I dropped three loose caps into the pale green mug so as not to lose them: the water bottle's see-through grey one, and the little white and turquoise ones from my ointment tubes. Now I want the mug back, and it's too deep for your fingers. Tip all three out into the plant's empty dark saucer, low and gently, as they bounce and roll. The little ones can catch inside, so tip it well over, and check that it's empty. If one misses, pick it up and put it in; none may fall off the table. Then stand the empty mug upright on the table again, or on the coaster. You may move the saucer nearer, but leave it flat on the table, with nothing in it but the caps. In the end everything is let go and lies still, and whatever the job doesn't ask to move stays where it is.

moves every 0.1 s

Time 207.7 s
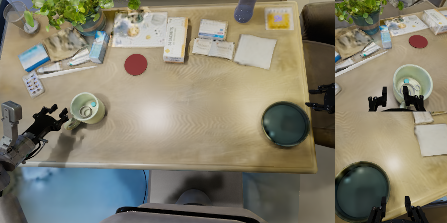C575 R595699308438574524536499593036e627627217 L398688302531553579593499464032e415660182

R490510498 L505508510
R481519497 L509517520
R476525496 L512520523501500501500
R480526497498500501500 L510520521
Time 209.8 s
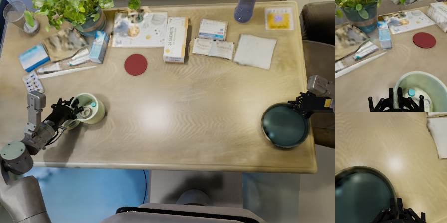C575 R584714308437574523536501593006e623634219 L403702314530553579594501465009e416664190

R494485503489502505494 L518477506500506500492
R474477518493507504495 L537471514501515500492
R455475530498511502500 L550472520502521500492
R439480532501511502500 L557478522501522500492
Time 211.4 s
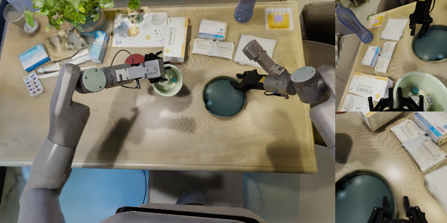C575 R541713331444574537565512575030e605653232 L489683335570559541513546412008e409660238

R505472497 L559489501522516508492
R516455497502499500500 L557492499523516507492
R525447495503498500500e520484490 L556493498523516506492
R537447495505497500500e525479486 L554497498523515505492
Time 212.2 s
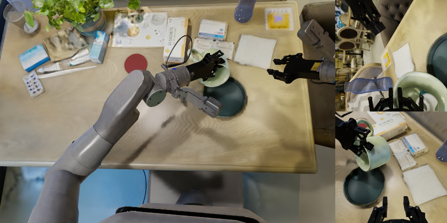C575 R565677327438567540557504582030e621637223 L530683335578543544475588459008e422662249

R558473494504498498500 L531502501511508500492
R548481495503499499500 L517499501506504499492
R539486496 L506497501
R521495497 L501496501
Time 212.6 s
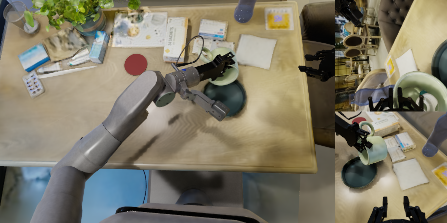C575 R582670325438566541555500583030e626629219 L536685335581541543473590466008e426662251

R509498500 L501496501
L501496501
L501496501
L501496501
L501497501
L500497501
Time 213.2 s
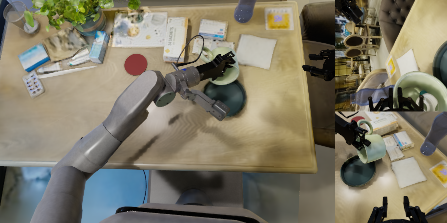C575 R583670325438567541555500583030e627628219 L536684335581540543473590467008e426662251

hold
hold
hold
hold
L500502497504500500492
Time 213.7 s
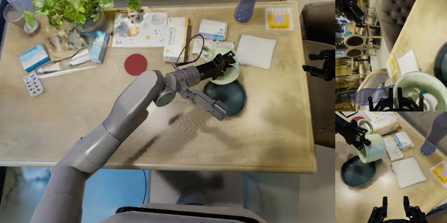C575 R583670325438567541555500583030e627628219 L536683335581540543473590467008e426662252

L500503494508501500492
L501508486513501501492
L501511482517502501492
L502514478519502500492
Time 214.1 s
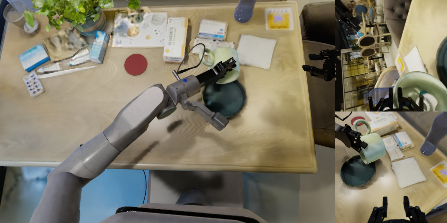C575 R583670325438567541555500583030e627628219 L537684331581528551473596490008e423664247

L501516478520502500492
L501516477518502500492
L500515479516502501492
L499513482515502501492
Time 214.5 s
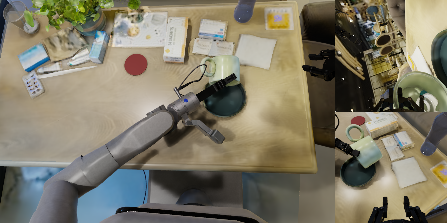C575 R583670325438566541555500583031e627628219 L537687324583514554473595517008e420666241

L499511483516502500492
L500511483516502501492
L500511482515502502492
L502508482514503506492
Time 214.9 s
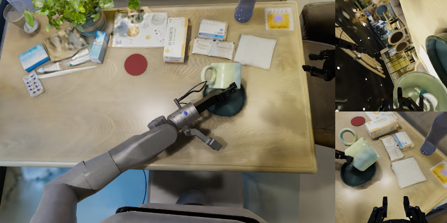C575 R583670325438566541555500583031e627628219 L537690318584503554472587540008e419666238

L503507481514503510492
L505505486511503515492
L506503490509502519492
L507501494508501520492
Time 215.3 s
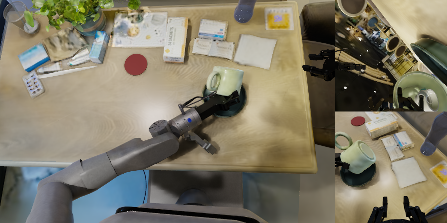C575 R583670325438566541555500583031e627628219 L539692313584513552457574552008e417664240

L508503494508501520492
L507504495508502520492
L507503495509502519492
L507501496511501518492e508499510
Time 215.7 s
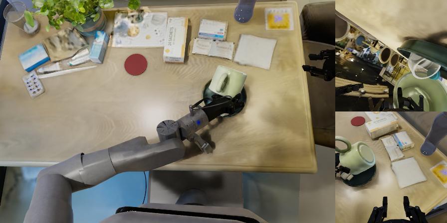C575 R583670325438566541555500583031e627628219 L541695312577533554437549561008e417662246

L507501495511501518492
L505501495511501518492
L505499496512501517492
L504499497511501514492
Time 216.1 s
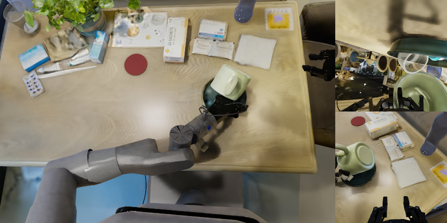C575 R583670325438566541555500583031e627628219 L542696311568543559429521567008e421661250

L503499497510501511492
L502499498506500506492
L502499498
hold
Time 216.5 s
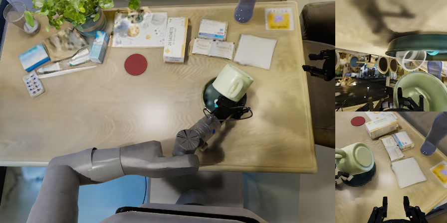C575 R583670325438566541555500583031e627628219 L543696310565544562428512568008e423661251

hold
hold
hold
L496494499494499499492
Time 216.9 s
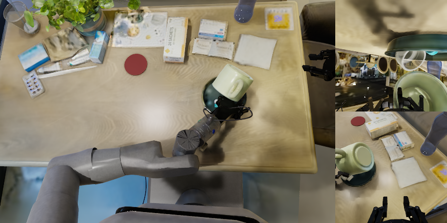C575 R583670325438566541555500583031e627628219 L543696310565544562428511568008e423661251

L493488498489499499492
L487479500483497497492
L484475501478496496492
L483472504474493493492
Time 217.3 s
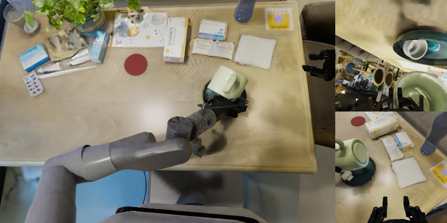C575 R583670325438566541555500583031e627628219 L538689307565558548426535558008e421660251

L482472506471491491492
L482476509471490489492
L484477510473488487492
L483483512473486487492
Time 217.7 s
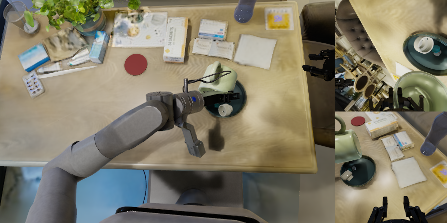C575 R583670325438566541555500583031e627628219 L532680309570564532428565526008e420661250

L483486512473485486492
L482489514475483485492
L481491514476482485492
L479495514476481485492
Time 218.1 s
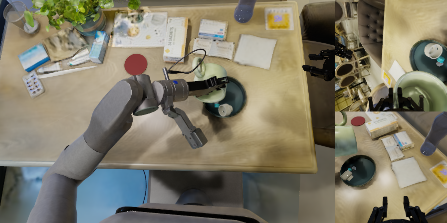C575 R583670325438566541555500583031e627628219 L525674314577558527444581483008e420663246

L478496515477480484492
L477500514478479484492
L477502514478478485492
L477503512479478485492
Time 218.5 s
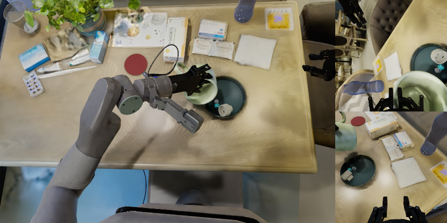C575 R583670325438566541555500583031e627628219 L517674319579551533469580449008e419666239

L477503511480477484492
L476506510481476484492
L475508509481476485492
L474510508481476485492
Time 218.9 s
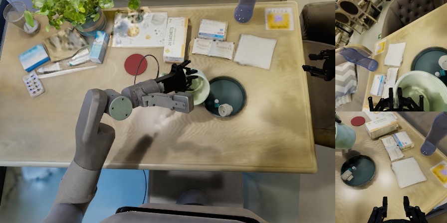C575 R583670325438566541555500583031e627628219 L506676324575545548513562423008e422671225

L474511507481475486492
L473516506479476487492
L474518505479477486492
L473523505477479486492
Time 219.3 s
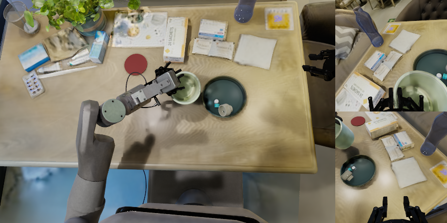C575 R583670325438566541555500583031e627628219 L495683327565548559550532419008e430674216

L473528504476482486492
L476530503479485487492
L480530502483487489492
L488528500489492492492e503500495
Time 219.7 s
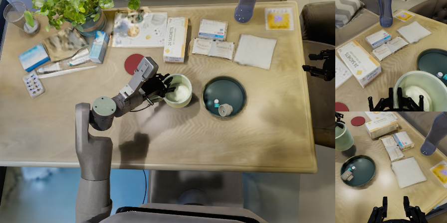C575 R583670325438566541555500583031e627628219 L486694328562552558568501427008e436675213

L493525500494496496492e497499496
L496520498
L499515498
L501508499500501499524
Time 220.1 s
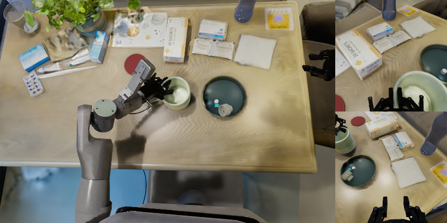C575 R583670325438566541555500583031e627628219 L485700328562553558570497429009e435675212

L501505499500501499524
L500503499500500500520
L500503499499500500505
L500503499
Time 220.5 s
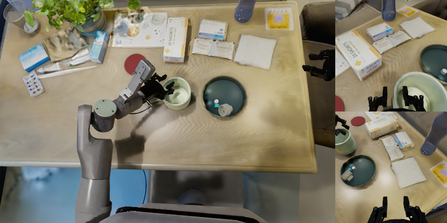C575 R583670325438566541555500583031e627628219 L485701328562553558570497428030e435675212

L500502499
L500502499
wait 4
L495489495
L490477490
L483469487
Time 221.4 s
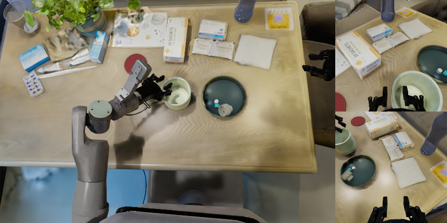C575 R583670325438566541555500583031e627628219 L483695325563553557569496428030e433674211

L480467484
L480471484
L482474485
L489486491
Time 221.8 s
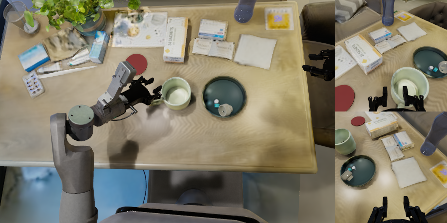C575 R583670325438566541555500583031e627628219 L476685319562553558569496428030e428673207

L496495498
hold
hold
hold
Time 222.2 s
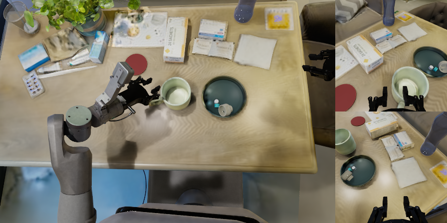C575 R583670325438566541555500583031e627628219 L475684319562553558570496428030e428673207

hold
hold
hold
hold
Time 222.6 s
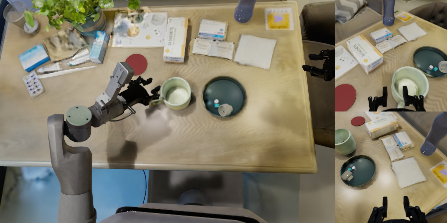C575 R583670325438566541555500583031e627628219 L475684319562553558570496428030e428673207

hold
hold
hold
hold
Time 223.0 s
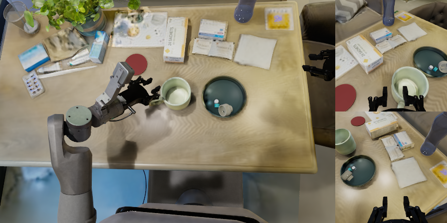C575 R583670325438566541555500583031e627628219 L475684319562553558570496428030e428673207

done
